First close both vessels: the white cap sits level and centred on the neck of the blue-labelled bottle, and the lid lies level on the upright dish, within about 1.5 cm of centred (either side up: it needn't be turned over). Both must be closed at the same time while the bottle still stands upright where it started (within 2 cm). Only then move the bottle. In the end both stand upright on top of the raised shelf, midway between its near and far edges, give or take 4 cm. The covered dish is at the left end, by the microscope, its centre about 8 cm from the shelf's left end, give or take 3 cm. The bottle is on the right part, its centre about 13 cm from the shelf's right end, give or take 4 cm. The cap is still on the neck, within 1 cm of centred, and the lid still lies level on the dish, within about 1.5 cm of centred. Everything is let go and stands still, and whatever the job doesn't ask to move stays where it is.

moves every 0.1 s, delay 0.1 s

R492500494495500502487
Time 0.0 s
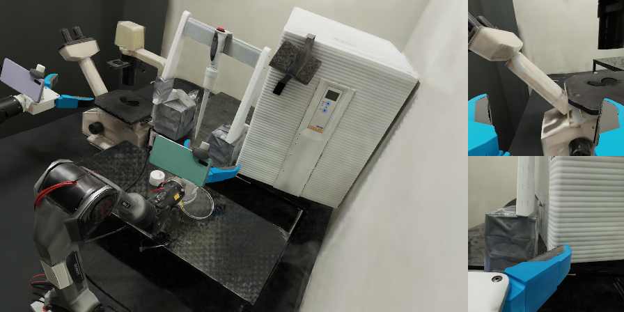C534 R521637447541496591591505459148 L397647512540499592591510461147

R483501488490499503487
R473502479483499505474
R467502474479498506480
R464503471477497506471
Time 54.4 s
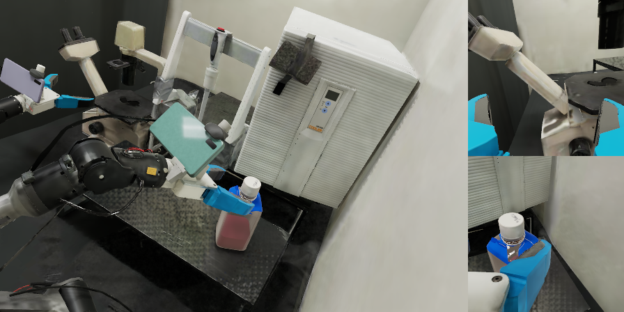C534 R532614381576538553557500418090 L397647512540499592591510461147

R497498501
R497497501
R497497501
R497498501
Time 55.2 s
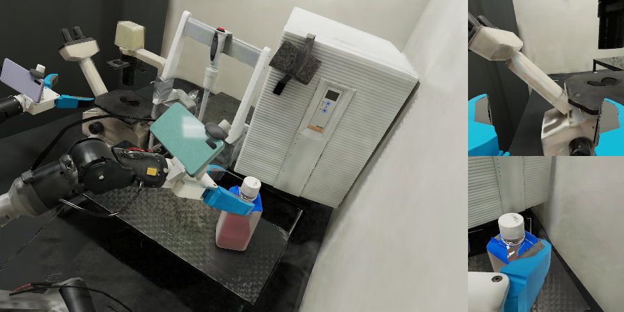C534 R532614381576538553557500418090 L397647512540499592591510461147

R497498501
R497498502
R496498502
R497498501
R497498501
R497498501
R497498501
R496498502
R496498502
R497498502
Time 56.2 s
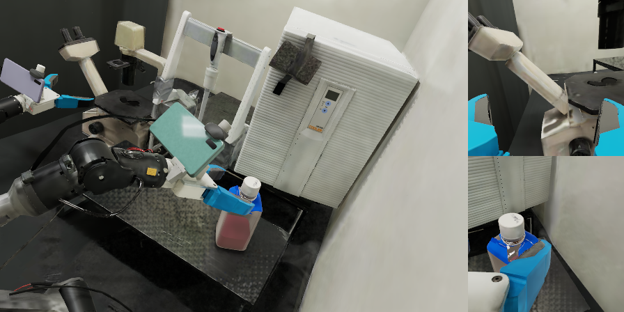C534 R532614381576538553557500418090 L397647512540499592591510461147

R497498501
R497498500
R497498501
R497498501
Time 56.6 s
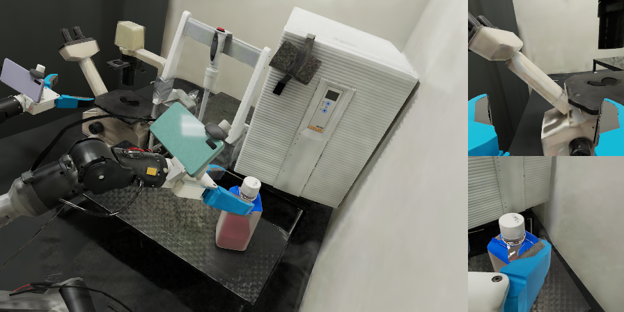C534 R532614381576538553557500418090 L397647512540499592591510461147

R497498501
R498498500
R497498500
R497498500
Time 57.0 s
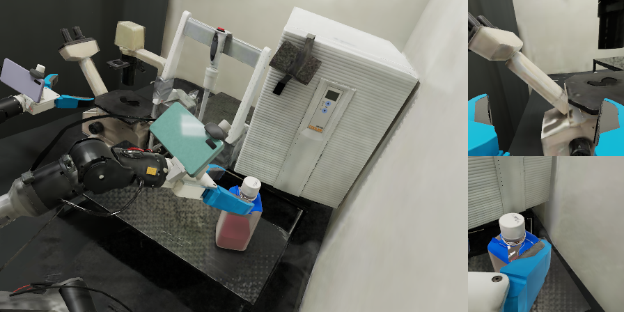C534 R532614381576538553557500418090 L397647512540499592591510461147

done
